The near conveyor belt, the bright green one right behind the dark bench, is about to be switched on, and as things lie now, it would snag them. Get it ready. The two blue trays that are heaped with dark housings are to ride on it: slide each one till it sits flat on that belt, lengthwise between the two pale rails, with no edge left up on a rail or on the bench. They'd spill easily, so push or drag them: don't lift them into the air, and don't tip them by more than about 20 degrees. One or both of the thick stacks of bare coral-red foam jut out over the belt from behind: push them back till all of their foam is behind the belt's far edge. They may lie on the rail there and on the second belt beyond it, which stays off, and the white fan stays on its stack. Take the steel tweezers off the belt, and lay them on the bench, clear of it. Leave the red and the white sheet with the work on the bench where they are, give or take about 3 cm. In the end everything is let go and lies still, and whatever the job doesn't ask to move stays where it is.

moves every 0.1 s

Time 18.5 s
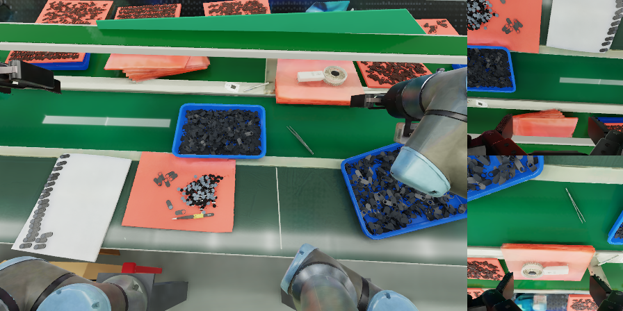C562 R581621351502579561400500503087 L401581329500587550400500500088

R500563542505501500500
R500564542505501500500
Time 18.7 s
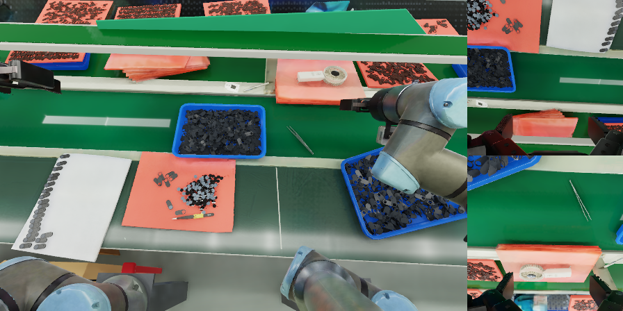C562 R581633359502577564400500503087 L401581329500587550400500500088

R499563542505501500500
R499564541505501500500
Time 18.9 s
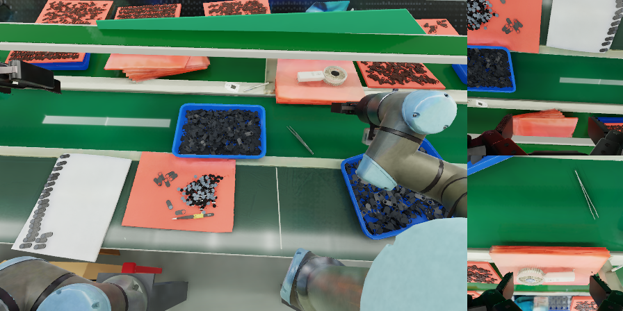C562 R581644366503575566400500504087 L401581329500587550400500500088

R499563542504501500500
R499564542504501500500
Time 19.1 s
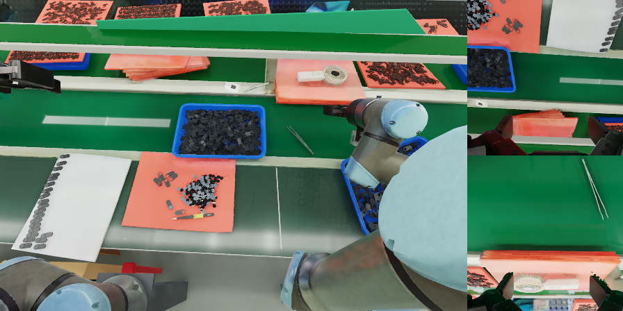C562 R581655374503573568400500505087 L401581329500587550400500500088

R499556538504501500500
R499550533504501500500
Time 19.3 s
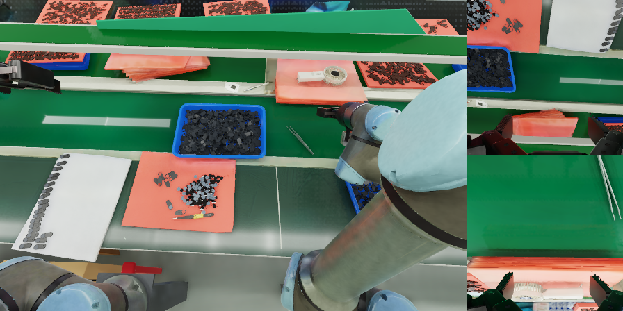C562 R581665381504571570400500505087 L401581329500587550400500500088

R500534523503500500500
R500524516
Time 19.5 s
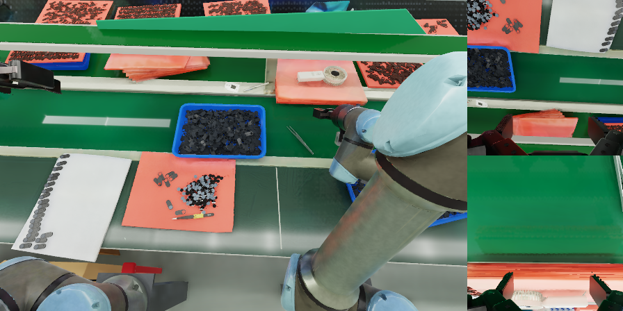C562 R581671385504570571400500505087 L401581329500587550400500500088

R501510507
R500505504
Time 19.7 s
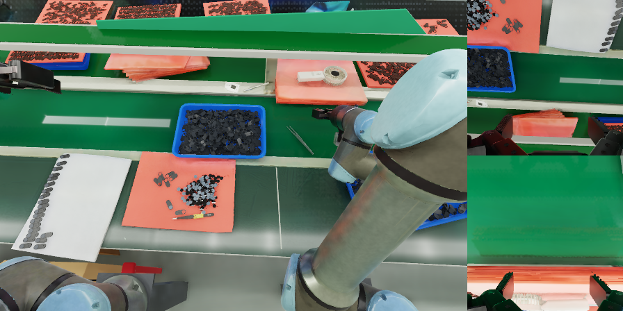C562 R581673386504570571400500505087 L401581329500587550400500500088

hold
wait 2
R500510506
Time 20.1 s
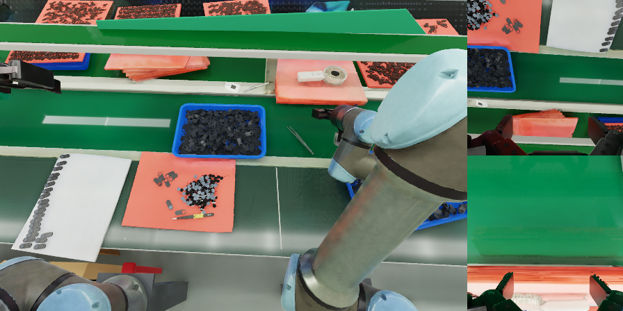C562 R581673386504570571400500505087 L401581329500587550400500500088

R500519512
R500531521
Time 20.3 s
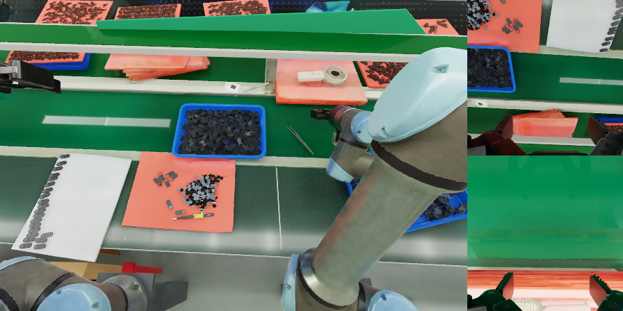C562 R581677389504570571400500505087 L401581329500587550400500500088

R499535525
R499529527
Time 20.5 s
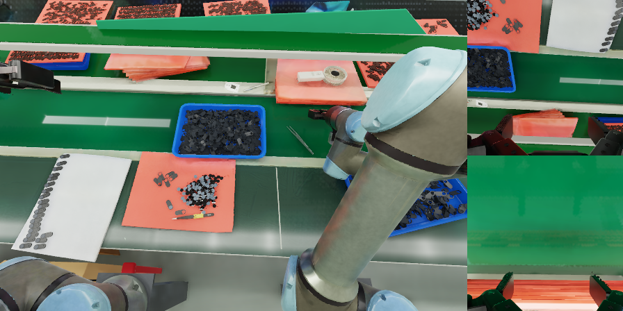C562 R581683394504570571400500505087 L401581329500587550400500500088

R500519526
R501507526
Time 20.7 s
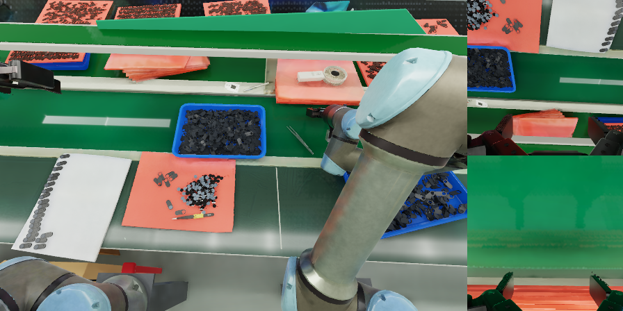C562 R581686398504570572400500505087 L401581329500587550400500500088

R501503526
R501500527
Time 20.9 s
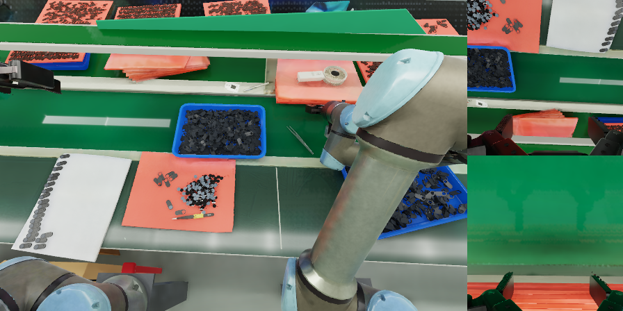C562 R581686403504570572400500505087 L401581329500587550400500500088

R501500527
R501501527
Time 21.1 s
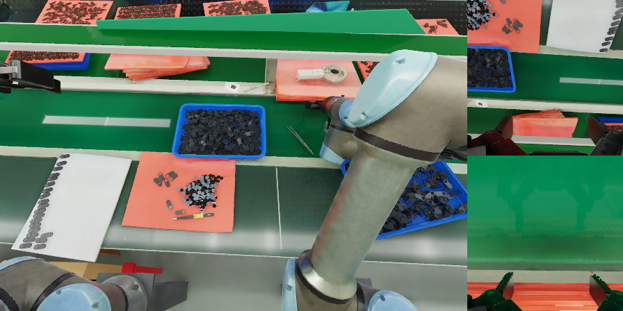C562 R581686408504570572400500505087 L401581329500587550400500500088

R501501526
R501501527
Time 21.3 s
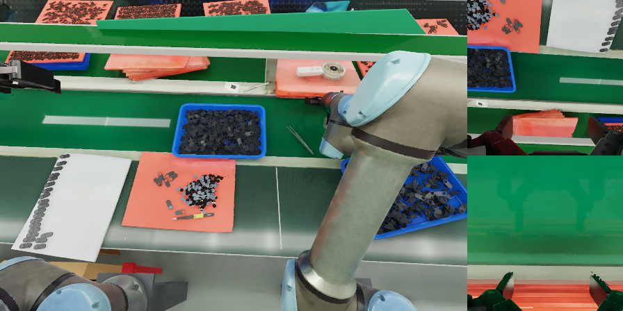C562 R582686413504570571400500505087 L401581329500587550400500500088

R501500527
R501500527
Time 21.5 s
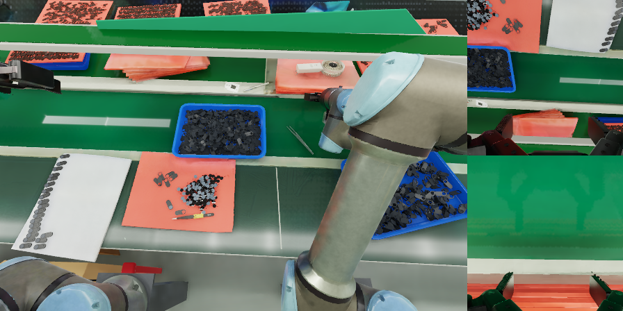C562 R582686418504570571400500505087 L401581329500587550400500500088

R501500527
R500500524
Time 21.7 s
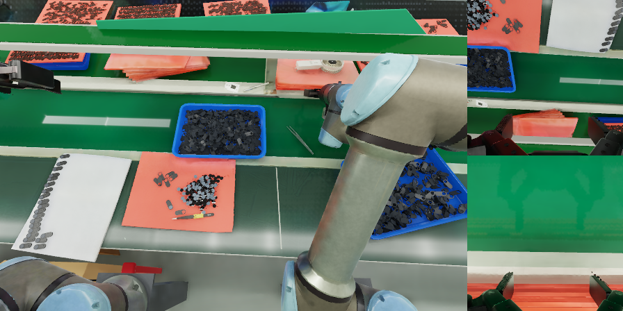C562 R582686422504570571400500505087 L401581329500587550400500500088

R500500521
R500501512
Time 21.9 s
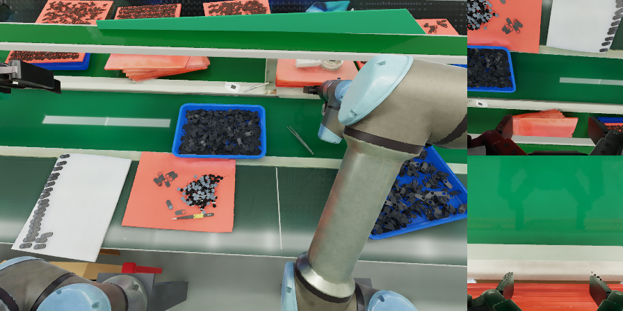C562 R582686426504570571400500505087 L401581329500587550400500500088

R500501505
hold
